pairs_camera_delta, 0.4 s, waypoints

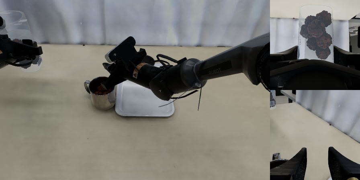R -75 -84 561, -66 -30 68, 67 -65 36, 31. L -336 -131 539, -7 -41 91, -100 4 -6, 67. Camera 492, 3 -67 -74

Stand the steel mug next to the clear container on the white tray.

R: position x=+36 y=+82 z=-52 rotation rx=-6.7 ry=-2.5 rz=+5.2 grip=+69 | L: position x=+0 y=+0 z=+0 rotation rx=+0.0 ry=+0.0 rz=-0.1 grip=-40
